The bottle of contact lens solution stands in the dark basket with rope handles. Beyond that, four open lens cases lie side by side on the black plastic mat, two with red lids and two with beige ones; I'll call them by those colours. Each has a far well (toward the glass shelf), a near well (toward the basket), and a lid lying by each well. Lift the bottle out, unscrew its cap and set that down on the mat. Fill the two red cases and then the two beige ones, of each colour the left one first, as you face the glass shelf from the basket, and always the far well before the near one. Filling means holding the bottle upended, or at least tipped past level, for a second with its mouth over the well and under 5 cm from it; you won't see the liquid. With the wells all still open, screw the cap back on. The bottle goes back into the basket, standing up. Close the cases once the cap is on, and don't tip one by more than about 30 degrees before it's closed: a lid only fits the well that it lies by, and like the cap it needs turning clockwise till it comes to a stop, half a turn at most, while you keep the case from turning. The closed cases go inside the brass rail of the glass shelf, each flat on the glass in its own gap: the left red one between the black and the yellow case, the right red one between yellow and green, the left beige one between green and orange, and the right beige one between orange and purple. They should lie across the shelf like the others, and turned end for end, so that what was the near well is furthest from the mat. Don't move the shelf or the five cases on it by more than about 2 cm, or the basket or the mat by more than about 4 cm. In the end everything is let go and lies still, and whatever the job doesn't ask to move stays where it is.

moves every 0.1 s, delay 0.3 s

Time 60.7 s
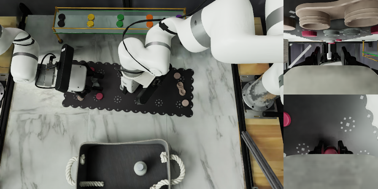C570 R497739345500600500549500587028 L465731347594534499501500600046

R498499505500452500500
R498499504500452500500
R496500503500453500500
R494500503500452500500
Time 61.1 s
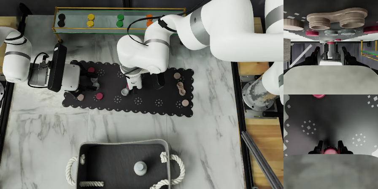C570 R496738346500600500483500599028 L461731347594534499501500600046

R491500502499453500500
R489501501499453500500
R487501500500452500500
R488501500500452500500
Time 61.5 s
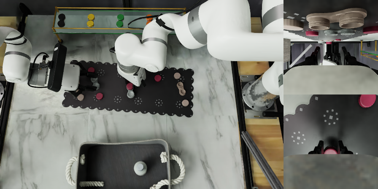C570 R494738348500600500414500551028 L461731347594534499501500600046

R487501499500452500500
R488501499500452500500
R489502499500460501500
R491503500500468500500
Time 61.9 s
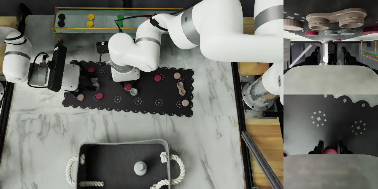C570 R490738348501600500403501477028 L461731347594534499501500600046

R496506499500481500500
R497509499500490500500
R500507499500495500500
R500502499
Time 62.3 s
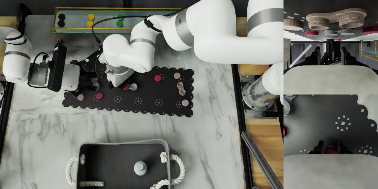C570 R486739349501600500429501430028 L461731347594534499501500600046

hold
hold
hold
hold
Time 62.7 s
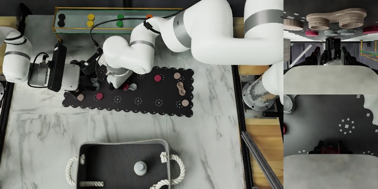C570 R485741348500600500435500424028 L461731347594534499501500600046

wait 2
R500500500499500500514
R500500500499500500513
R501492500500501499510
R501484501
R506484503500508501500
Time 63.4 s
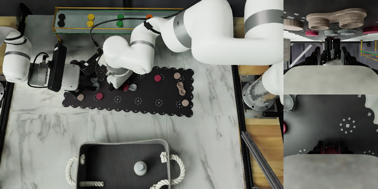C570 R485741348500600500435500424030 L461731347594534499501500600046

R515488505500516501500
R532495509500528500500
R542499512500538500500
R554502514500545499500 L506501500
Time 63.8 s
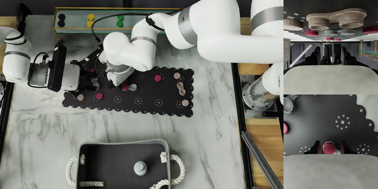C570 R488736349500600500428500431040 L461731347594534499501500600046

R559502515500551499500 L512503500
R553501514499543499500 L526506499
R544501511499534499500 L537509499
R529501507500523500500 L543508499
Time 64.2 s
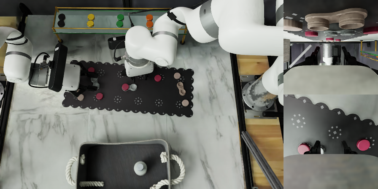C570 R505735354500600500401500488040 L462731347594534499501500600046

R518501504500512500500 L542508499
R508500502500506500500 L536507499
R502500501 L529506499
L521504499
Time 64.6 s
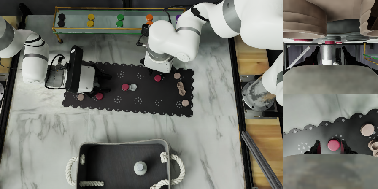C570 R520735358500600500405500532040 L476735347594535499501500600046

L517502499
L509501499
L503500499
hold
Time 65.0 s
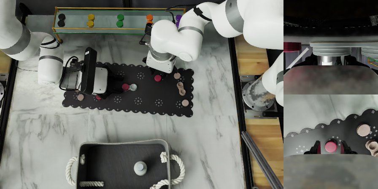C570 R522735358500600500407500536040 L487737347594535499501500600046

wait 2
R501507500 L502500499
R501513500 L503500498
R503517500 L502500498
R502516500
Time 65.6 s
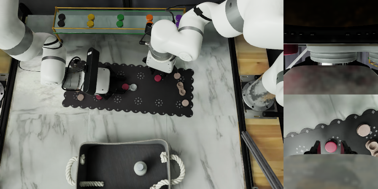C570 R521736358500600500407500536040 L489737347594534499501500600046

R502510500499500499482
R501503500500500499482
R499500500500500500487
R500500499500499500495
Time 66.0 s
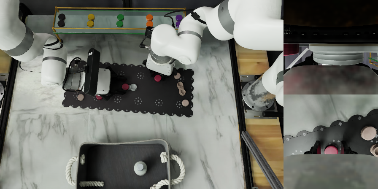C570 R522741358500600500407500536037 L489737346594534499501500600046

R500493499500500500495
R499485499500500500495
R489484496500504500505
R479486492500508501500
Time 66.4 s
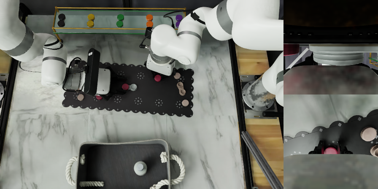C570 R522742359500600500406500535027 L489737346594534499501500600046

R463492485501514501500
R452497480501519500500
R453499481500515500500
R459499484500513501500
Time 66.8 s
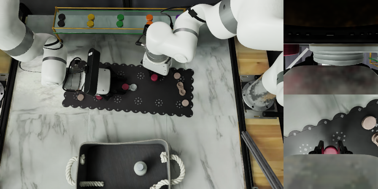C570 R516736356501600500411501546027 L489737346594534499501500600046

R475504490500508501500
R488509495
R497507498
R499502499
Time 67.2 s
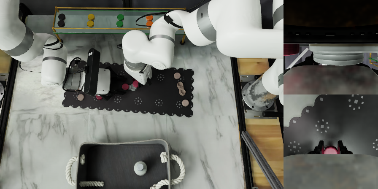C570 R501736349501600500424501565027 L489737346594534499501500600046

hold
hold
R499502500
R500504500
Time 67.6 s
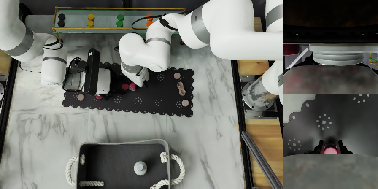C570 R498738348501600500424501566027 L489737346594534499501500600046

R501505499
R501504499
R501504500 L500499500500500500475
R500503500 L500499500500500500475
R500503500 L500499500500500500482
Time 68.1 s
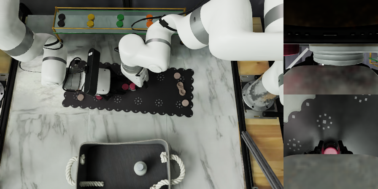C570 R498739348500600500424500565027 L489737346594534499501500600046

R500502500 L499500500500500500494
R501502499500509500500 L500500500500500500494
R502502499500518500500 L500500500500500500494
R503502498500524500500 L500499500500500500504
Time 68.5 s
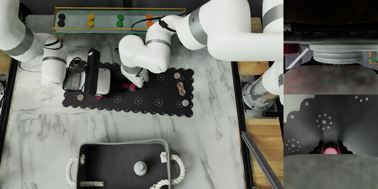C570 R498740348500600500424500565027 L489737346594534499501500600028

R503502498500529499500
R503502497500533499500
R502502496500537500500
R502502496500539500500
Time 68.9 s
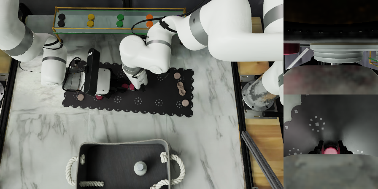C570 R498740347500600500448500586027 L489737346594535499501500600028

R502502497500540499500
R501502497500540499500
R500502497501539499500
R500501497501533500500
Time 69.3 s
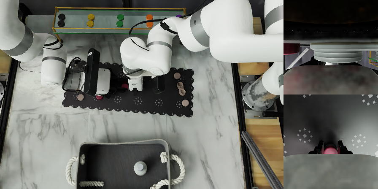C570 R498740346500600500497500600027 L489737346594535499501500600028

R499500497500530500500
R499500498500525500500
R499501499500519500500
R500501499500510500500
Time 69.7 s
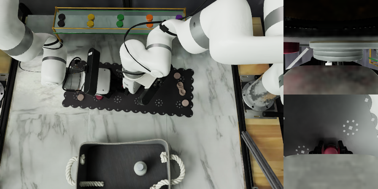C570 R498741345500600500554500584027 L489737346594534499501500600028

hold
hold
hold
R501500500500499500514
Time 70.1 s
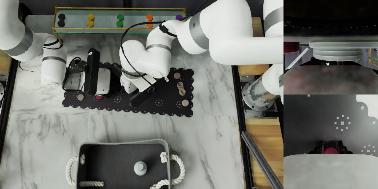C570 R497741344500600500576500565027 L489737346594534499501500600028

R500500500500500500508
R501500501500489500505
R501499502500476500500
R502499503500466500500
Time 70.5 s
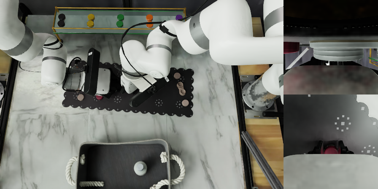C570 R498741344500600500576500565029 L489737346594534499501500600028

R502499504500459500500
R502500505500454500500
R501500506500451500500
R500499505500454500500
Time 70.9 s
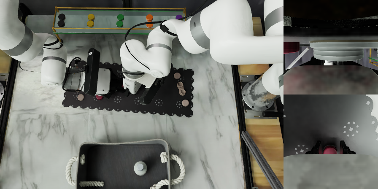C570 R498741344500600500549500587035 L489737346594534499501500600028

R499499505500456500500
R498499504500465500500
R498500503499474500500
R498500502500486500488
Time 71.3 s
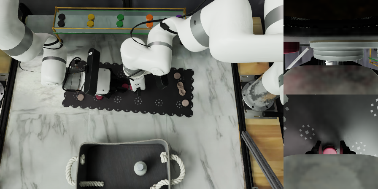C570 R499741346500600500468500595035 L489737346594534499501500600028

R499499501500498500488
R500499500500500500491
hold
R501501499500512500500
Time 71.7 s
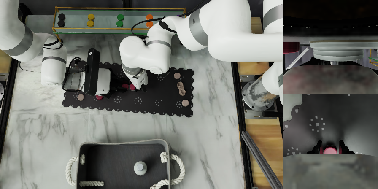C570 R498741347500600500440500580030 L489737346594534499501500600028

R501502498500524500500
R501501497500534500506
R501500496500541500500
R501500496500546500504
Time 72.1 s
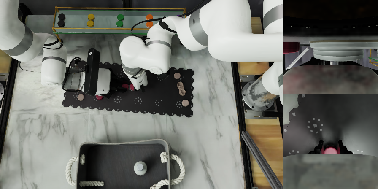C570 R498741347500600500452500588027 L489737346594534499501500600028

R500500496500549500500
R499500496500547500500
R499500496500544500500
R499500497500535500500
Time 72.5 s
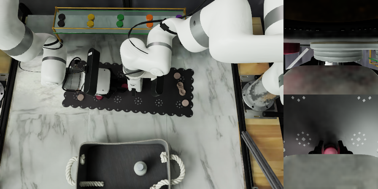C570 R498741345500600500517500598027 L489737346594535499501500600028

R499500499500527500500
R500501502500514500500 L500501497
R500501503 L500501497
R500500503 L500501497
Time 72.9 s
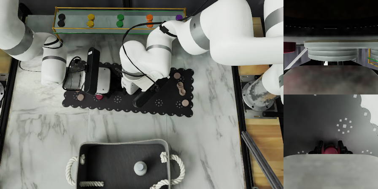C570 R498741343500600500571500571027 L489737347594534500500500600028

R500500503 L499500497
R500500503 L499500497
R500500503 L500501497
R501500503 L500501497
R501500503 L500500497
R500500503 L500500497
R500500503 L500500497
R500500503 L499501497
R500500503 L499501497
R500500503 L500500497
R500500503500501500514 L500500497
R501500503500501500508 L500501497
R500500503500486500500
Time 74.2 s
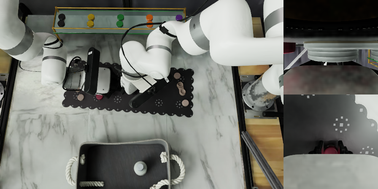C570 R498741343500600500575500566027 L489737347594534500500500600028

R500499503500472500500
R499499504500462500500
R498500504500454500500
R497500503500460500500
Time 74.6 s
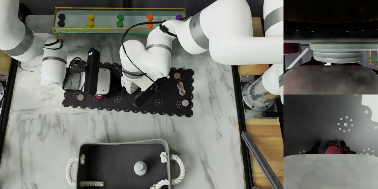C570 R498741344500600500564500577036 L489737346594535499501500600028

R497500502500468500500
R498500504500484500500
R499500507
R500499505500500500486
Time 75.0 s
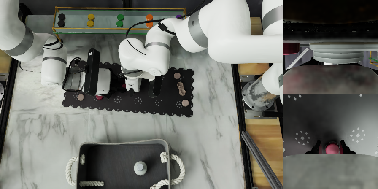C570 R497741346500600500507500600035 L489737346594535499501500600028

R499499502500500500486
R499500501500500500489 L500499499500500500525
R499500502500500500494 L500499498500501500525
R500492501500500500494 L500499498500501500518
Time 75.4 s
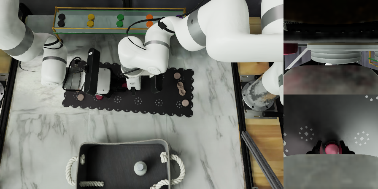C570 R497741347501600500499500600030 L489737347594534500501500600028

R500485500500500500494 L499500501499499500505
R498468500500500501504 L493498501
R498455501 L486497500
R491454510500508501500 L472494501
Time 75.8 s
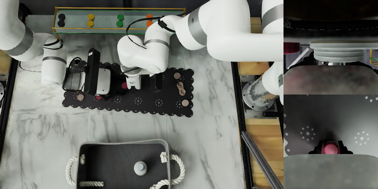C570 R497740347501600500499500600027 L489737346594534498502500600051

R488462518500515501500 L461492503
R482467532501523501500 L467494502
R476467542501531501500 L477496501
R472468548500535501500 L490498501
